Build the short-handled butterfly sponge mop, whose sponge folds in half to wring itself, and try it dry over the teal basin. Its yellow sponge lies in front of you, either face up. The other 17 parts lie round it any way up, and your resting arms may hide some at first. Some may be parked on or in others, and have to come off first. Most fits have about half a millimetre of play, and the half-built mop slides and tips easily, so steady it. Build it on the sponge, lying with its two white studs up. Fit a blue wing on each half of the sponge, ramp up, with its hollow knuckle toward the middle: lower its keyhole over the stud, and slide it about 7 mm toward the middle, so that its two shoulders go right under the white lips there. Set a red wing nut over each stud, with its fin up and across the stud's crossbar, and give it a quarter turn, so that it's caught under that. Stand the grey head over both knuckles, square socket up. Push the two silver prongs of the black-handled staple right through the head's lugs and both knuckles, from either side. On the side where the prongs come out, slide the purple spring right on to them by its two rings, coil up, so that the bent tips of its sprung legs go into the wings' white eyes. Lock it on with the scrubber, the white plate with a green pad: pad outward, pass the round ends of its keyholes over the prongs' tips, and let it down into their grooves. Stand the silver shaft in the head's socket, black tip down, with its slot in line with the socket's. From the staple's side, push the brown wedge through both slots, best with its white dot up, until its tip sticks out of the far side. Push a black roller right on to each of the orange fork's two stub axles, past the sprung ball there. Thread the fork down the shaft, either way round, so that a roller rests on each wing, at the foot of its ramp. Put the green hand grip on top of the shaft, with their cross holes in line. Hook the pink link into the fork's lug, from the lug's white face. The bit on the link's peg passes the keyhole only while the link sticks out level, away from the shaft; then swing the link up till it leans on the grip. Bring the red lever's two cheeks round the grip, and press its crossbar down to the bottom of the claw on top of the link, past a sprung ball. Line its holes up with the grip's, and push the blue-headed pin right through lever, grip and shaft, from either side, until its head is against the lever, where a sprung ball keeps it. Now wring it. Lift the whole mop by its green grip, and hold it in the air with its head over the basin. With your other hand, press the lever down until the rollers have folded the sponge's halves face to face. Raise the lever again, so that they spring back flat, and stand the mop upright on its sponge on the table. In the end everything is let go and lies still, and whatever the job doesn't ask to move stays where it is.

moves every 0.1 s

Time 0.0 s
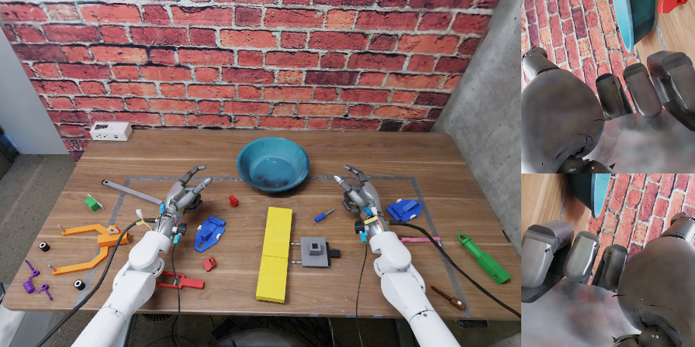C549 R560688414424480562452453426094e589664267 L460686411589480542472549583094e413664270

R507498493499497492460 L492499495500502507460
R514496487498494485460 L485497489500505513460
R526492479498490476471 L473494482500507521471
R530490473497487470490 L467493478499509527489
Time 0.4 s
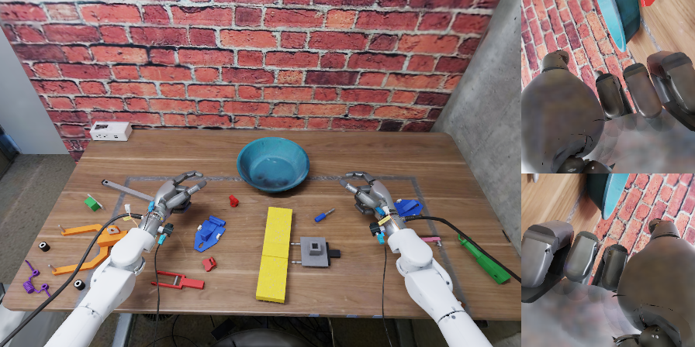C549 R566687408416503554450462423043e601657262 L454685406594500535469543585043e403658267

R536488470497486467500 L462491475499510530495
R534488469497485466500 L462490474500511531500
R533490469496485466500 L463492473500511531500
R533490470496486466500 L462492473499511531500
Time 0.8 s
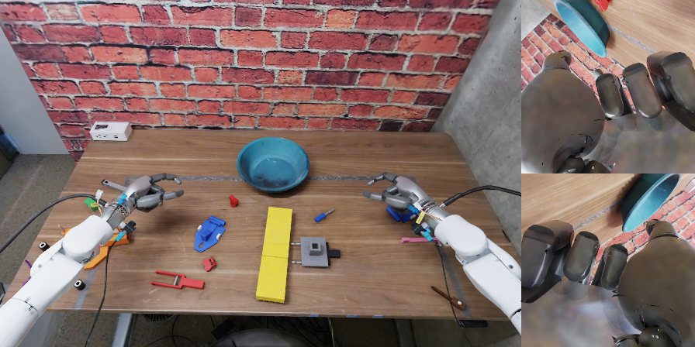C549 R580683395418546535453480414040e619637257 L439682396589540521467528590040e384641262

R533489470497486466500 L463492473499511531500
R532490469496485466500 L463492474500511531500
R531491469496485466500e513447492 L464493473499511531500
R531491469496485466500e507459489 L464493473499511531500e486446489
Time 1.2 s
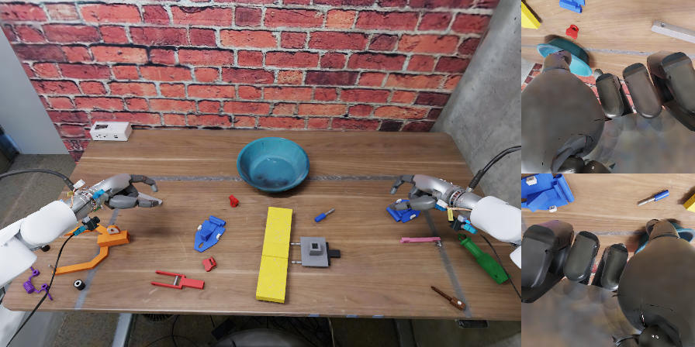C549 R593679383445582516465495406040e628615253 L424679387567574509471514595040e374619259

R531492469496486466500 L466493473499511531500e492456487
R531491470496486467500 L468494474499510529500
R526492473496487471500 L469495473498510528500
R523492477497489476500e501515486 L469495473498509527500
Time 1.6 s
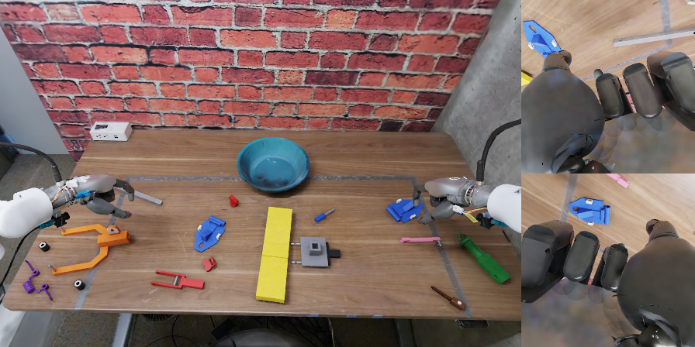C549 R606677371485599502483499401040e628609248 L409678377529596501483504598040e372610253

R516493483499492482500e500519489 L473492478500508523500e500519479
R510492490500494487500 L478490482501507520500e501519483
R504492496501496493500 L486490489501505514500
R501497499e498514499 L490490493501504510500
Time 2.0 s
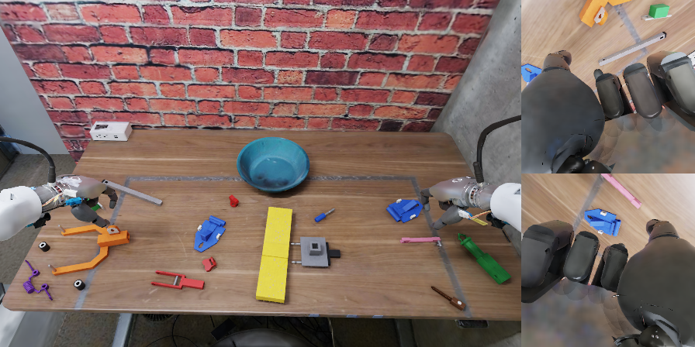C549 R610674367501600500490500401040e628613245 L400675370503600500491500600040e372614247

Re498514500 L495497495500502505500
R497500501 L499500497e501508498
R498497502 Le501508499
L501499501
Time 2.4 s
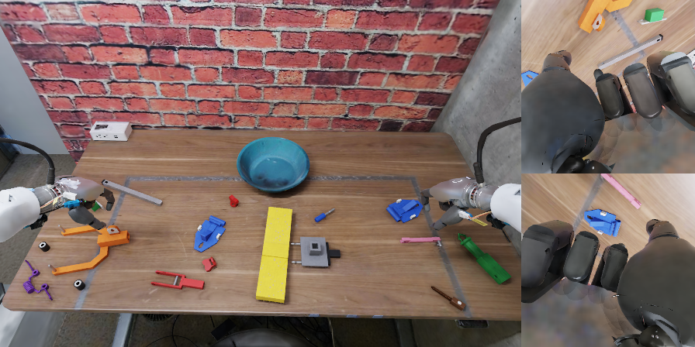C549 R610675367500600501490501400040e628616245 L399675369500600500492500600040e372616246

L501498501
hold
hold
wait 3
R490507501502496503540
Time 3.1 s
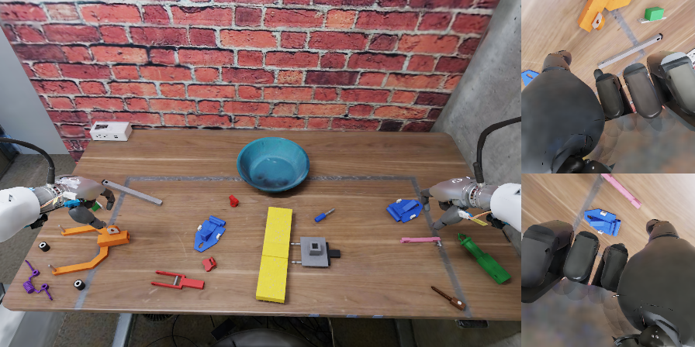C549 R609675367500600501491501400050e628617246 L399675369500600500492500600040e372616246

R481515503505491505540
R465523506506487506534e495524502
R454526510506485506517e493526511
R442522513505483506508
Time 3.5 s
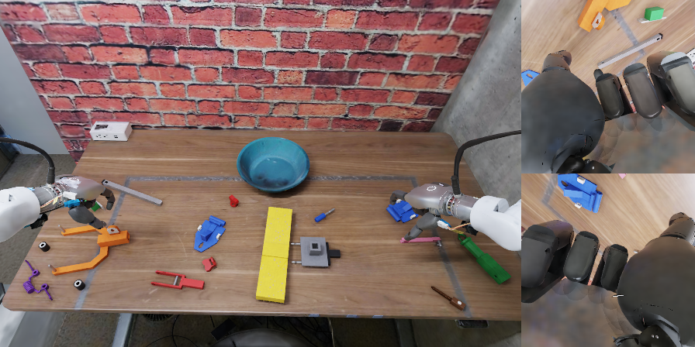C549 R593683371491599509510510401091e626624248 L399675369500600500492500600040e372616246

R441518513505484505500
R439514510504483504500e488525525
R437513508504483504500e484531527
R434508508504482504500
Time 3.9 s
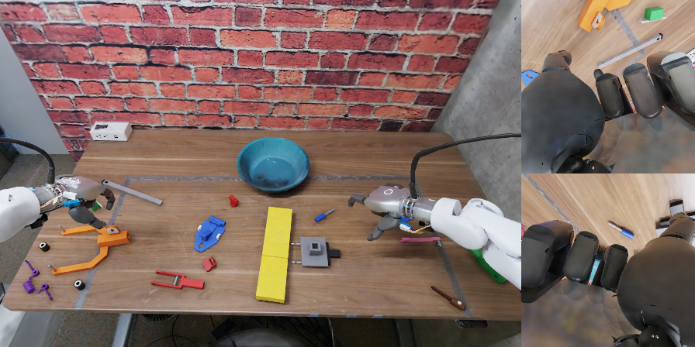C549 R572689374484598511530516406091e623631256 L399675369500600500492500600040e372616246

R435506506504482503500
R435505503503481502500
R435505501503481502500
R437505498503479501500
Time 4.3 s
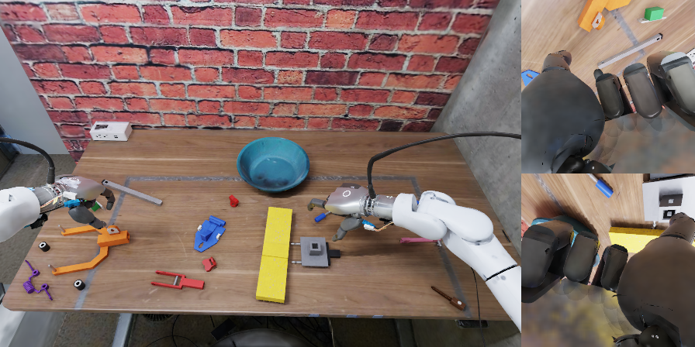C549 R543692375478597510557521420091e614639271 L399675369500600500492500600040e372616246

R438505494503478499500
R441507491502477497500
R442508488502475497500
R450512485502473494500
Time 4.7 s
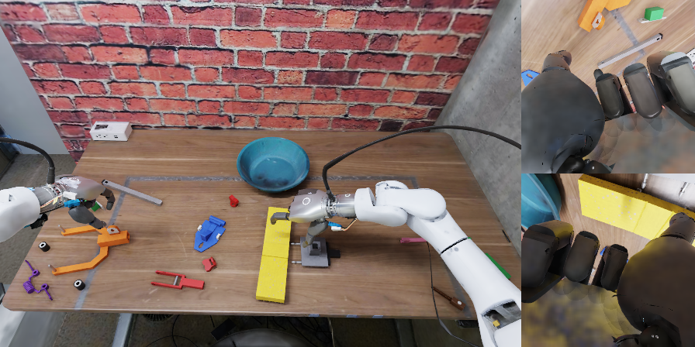C549 R520696370480598505581520445091e603641287 L399675369500600500492500600040e372616246

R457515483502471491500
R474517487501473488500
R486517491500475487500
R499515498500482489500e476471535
